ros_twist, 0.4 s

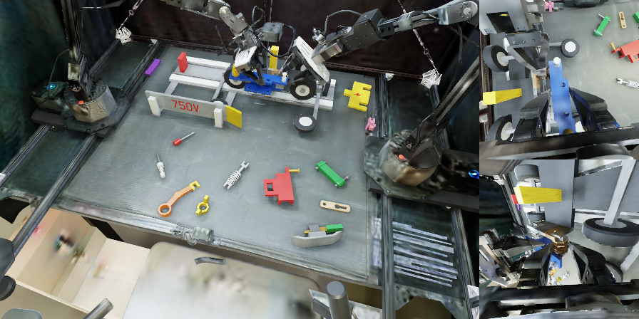R 188 -103 115, 3 70 -71, -2 -71 -70, 32. L 154 -46 132, -1 -55 -84, -100 3 -1, 37. Camera -563 -161 708, 57 15 -81, 25 -97 -1

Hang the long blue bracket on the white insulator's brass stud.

right_twist: {linear: {x: -0.001, y: 0.011, z: 0.002}, angular: {x: 0.01, y: 0.01, z: 0.02}}
right_gripper: {position: 0.019}
left_twist: {linear: {x: -0.001, y: 0.007, z: 0.000}, angular: {x: 0.00, y: 0.00, z: 0.00}}
left_gripper: {position: 0.025}
